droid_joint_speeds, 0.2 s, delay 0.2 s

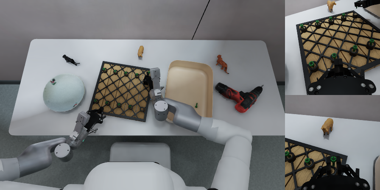R joints 48 34 -82 -102 71 4 -56, 537 -56 79, 91 18 -38, 20 -98 2, 12. L joints -63 84 126 -126 -50 -28 30, 341 190 76, 82 -48 -31, -50 -86 0, 0. Camera 138 -9 909, 32 -1 -95, 0 -100 1

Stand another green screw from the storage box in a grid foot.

[-0.01, 0.01, 0.01, 0.00, -0.01, 0.00, 0.01, 0.90, 0.00, 0.00, 0.00, 0.00, 0.00, 0.00, 0.00, 1.00]
